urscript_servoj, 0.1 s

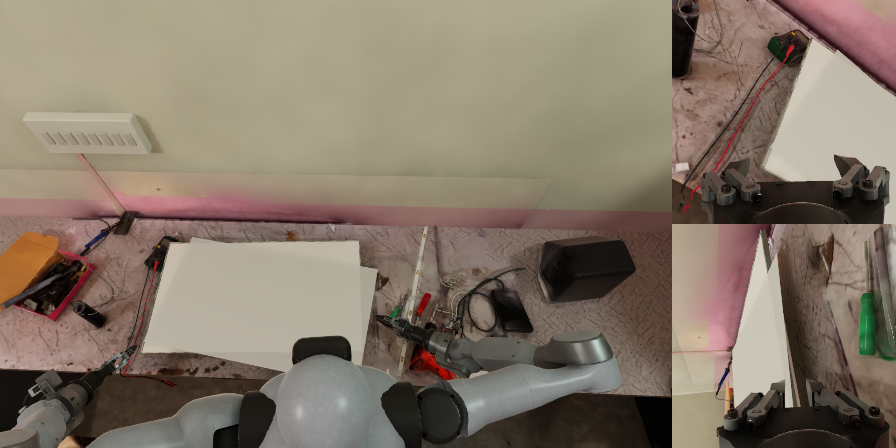R joints -141 -12 47 114 142 1 -40, 348 -165 70, 56 76 -34, -17 -30 -94, 23. L joints 36 36 60 -99 -125 1 43, 269 599 154, 73 -20 -66, 23 -84 50, 89. Camera -129 -27 1360, 55 -1 -83, -6 -100 -3
servoj([-2.4525, -0.2162, 0.8183, 1.9956, 2.4800, 0.0179, -0.6939]) # right
rq_move(191) # right
servoj([0.6318, 0.6255, 1.0432, -1.7259, -2.1790, 0.0163, 0.7421]) # left
rq_move(3) # left

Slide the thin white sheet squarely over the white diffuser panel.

servoj([-2.4903, -0.2713, 0.8537, 1.9455, 2.5058, 0.0284, -0.7527]) # right
rq_move(189) # right
servoj([0.6464, 0.6515, 1.0479, -1.7592, -2.1394, -0.0206, 0.7229]) # left
rq_move(0) # left
